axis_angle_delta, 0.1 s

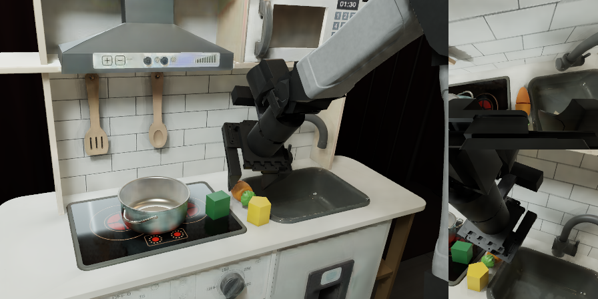R 434 12 41, 64 -1 -77, -12 -99 -9, 66. Camera -115 347 387, 82 -42 -39, -43 -90 6

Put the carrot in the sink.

position: 1.1 0.0 -0.9; rotation: 0.23 -0.97 0.00 0.7; gripper: 6.6
